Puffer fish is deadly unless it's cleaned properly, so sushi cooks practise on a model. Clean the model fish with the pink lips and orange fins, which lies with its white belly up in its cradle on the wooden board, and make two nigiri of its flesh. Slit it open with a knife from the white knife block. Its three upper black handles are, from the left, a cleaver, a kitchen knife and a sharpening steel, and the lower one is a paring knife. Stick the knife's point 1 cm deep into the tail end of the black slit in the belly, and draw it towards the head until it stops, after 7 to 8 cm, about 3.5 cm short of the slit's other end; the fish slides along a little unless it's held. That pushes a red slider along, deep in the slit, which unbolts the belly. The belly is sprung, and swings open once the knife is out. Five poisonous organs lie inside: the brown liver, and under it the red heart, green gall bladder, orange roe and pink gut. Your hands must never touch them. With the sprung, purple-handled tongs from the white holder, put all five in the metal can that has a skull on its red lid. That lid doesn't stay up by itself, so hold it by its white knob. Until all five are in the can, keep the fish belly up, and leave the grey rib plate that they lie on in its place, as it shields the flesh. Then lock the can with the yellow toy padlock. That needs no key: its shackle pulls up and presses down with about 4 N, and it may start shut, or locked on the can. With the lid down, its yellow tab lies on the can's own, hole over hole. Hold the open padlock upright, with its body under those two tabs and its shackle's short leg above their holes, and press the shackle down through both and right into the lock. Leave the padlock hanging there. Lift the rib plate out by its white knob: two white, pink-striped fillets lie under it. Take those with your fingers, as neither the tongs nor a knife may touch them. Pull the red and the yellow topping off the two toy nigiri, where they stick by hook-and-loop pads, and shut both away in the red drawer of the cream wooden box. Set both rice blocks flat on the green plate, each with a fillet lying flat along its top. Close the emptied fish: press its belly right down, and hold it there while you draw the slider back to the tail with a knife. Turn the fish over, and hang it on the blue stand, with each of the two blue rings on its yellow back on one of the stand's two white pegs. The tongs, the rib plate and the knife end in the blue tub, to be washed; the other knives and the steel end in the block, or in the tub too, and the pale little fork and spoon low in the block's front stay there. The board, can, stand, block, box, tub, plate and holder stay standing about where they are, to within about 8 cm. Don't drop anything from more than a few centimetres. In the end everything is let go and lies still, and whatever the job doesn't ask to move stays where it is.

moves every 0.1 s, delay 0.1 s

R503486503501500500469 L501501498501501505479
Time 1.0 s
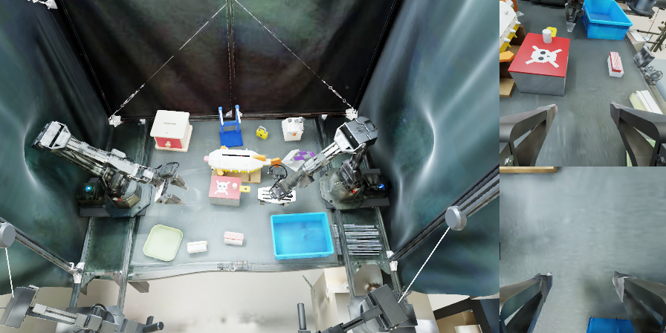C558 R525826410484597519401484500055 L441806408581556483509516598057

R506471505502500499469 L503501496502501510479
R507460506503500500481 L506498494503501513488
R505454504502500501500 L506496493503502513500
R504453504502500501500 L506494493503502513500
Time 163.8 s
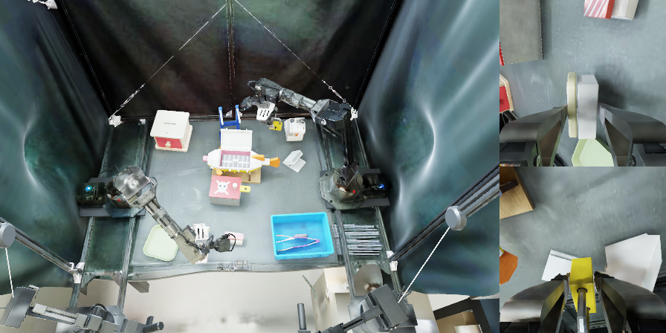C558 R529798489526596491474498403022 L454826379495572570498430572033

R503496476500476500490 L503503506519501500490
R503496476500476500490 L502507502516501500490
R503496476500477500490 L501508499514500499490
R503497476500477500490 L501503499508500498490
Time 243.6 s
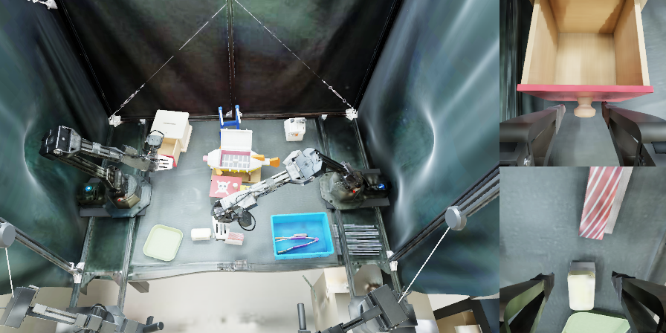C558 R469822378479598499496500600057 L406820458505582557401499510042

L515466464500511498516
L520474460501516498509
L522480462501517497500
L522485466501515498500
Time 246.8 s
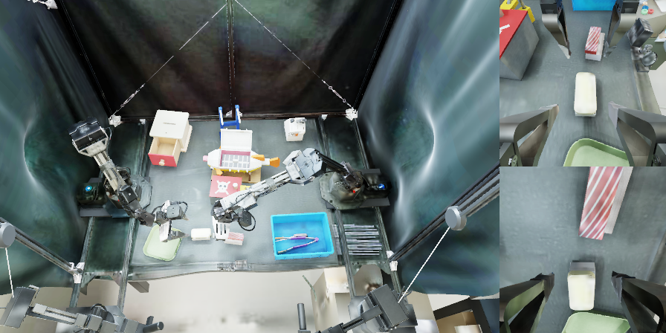C558 R469822378479598499496500600057 L444815379572569504495499600058

L504505497500501500500
L504503499
L503500500
L503498500
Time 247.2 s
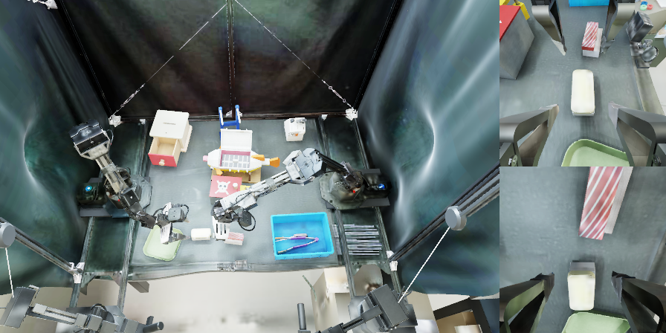C558 R469822378479598499496500600057 L445818378572570504497498600058

L502497500
L502497501
L502497501
L502496500
L502497501
L502497501
L502496500
L502497501
L502496500
L502496500
L502496500
L502496501
L502496500
L502496500
L502496500
L501497500
L502497500
L502497500
L502496500
L501497500
L502497501
L502496500
L502496500
R491503499 L507501500
R482507498 L512505501
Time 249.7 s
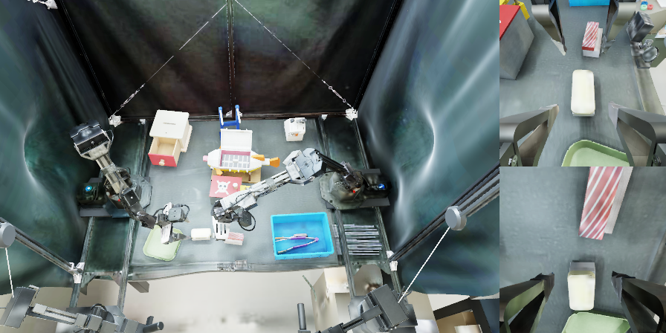C558 R469822378479598499497500600057 L445818378572569504496498600058

R475510499 L515509501
R474510501 L514509499
R481507504 L509505498
R485508506 L508505498
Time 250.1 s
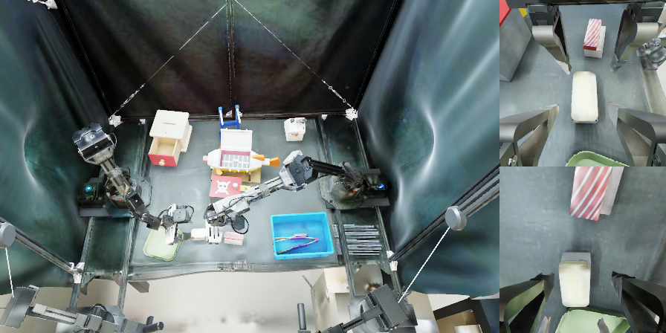C558 R462826376479598499496500600057 L449822379572570504496498600058

R488510505 L508507499
R491510504 L506505498
R494509504 L506505499
R496509503 L505506499
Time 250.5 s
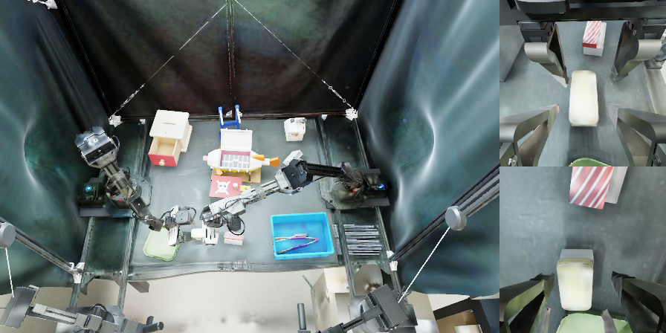C558 R459829376480598499496500600058 L450825378572570504496499600058

R497509504 L506505499
R497506504 L504503500
R498507506 L503499500
R500509505 L503497500
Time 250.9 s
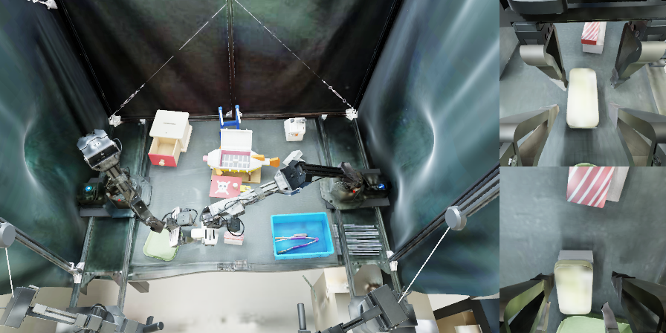C558 R458831376478598499496500600058 L451828378572570503497499600058

R500509505 L503496499
R500510506 L503497500
R500511506 L502497500
R501510506 L502497500
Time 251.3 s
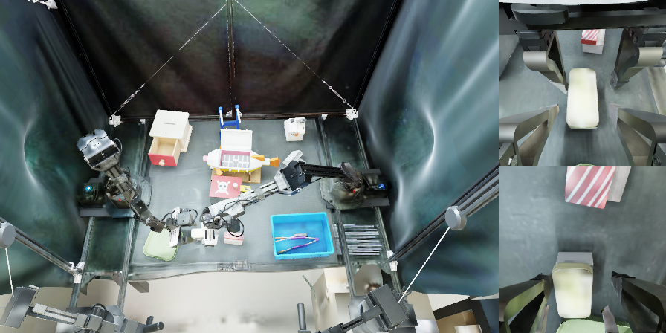C558 R458832376478598499496500600058 L451828378572570503497499600058

R501507506 L503497500
R501506505 L503497500
R500505506 L503496500
R500503506 L503496499
